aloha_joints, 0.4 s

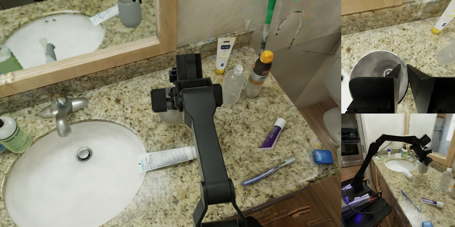R joints -36 122 117 -48 0 1, 451 -323 122, 49 -36 -79, -59 -81 0, 8. Camera 146 0 758, 39 -35 -85, -67 -74 -1
[-0.620, 2.129, 2.043, -0.832, 0.005, 0.012, 0.10]

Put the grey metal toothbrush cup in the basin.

[-0.577, 2.103, 2.016, -0.834, 0.013, 0.024, 0.00]
